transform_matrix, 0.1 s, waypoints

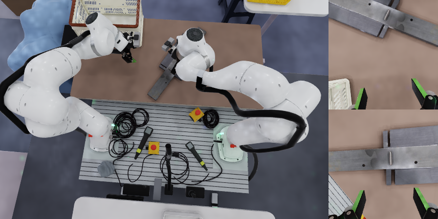R 346 -33 138, 8 15 -99, 86 -51 0, 88. L 402 221 138, 3 -42 -91, -100 -7 1, 88. Camera -184 13 1182, 25 1 -97, 7 -100 1
right matrix: 0.499 0.862 0.084 0.346 0.850 -0.506 0.148 -0.033 0.170 -0.003 -0.985 0.138; gripper: 0.088
left matrix: 0.070 -0.997 0.026 0.402 -0.906 -0.074 -0.417 0.221 0.418 0.006 -0.909 0.138; gripper: 0.088

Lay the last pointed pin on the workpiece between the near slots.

done
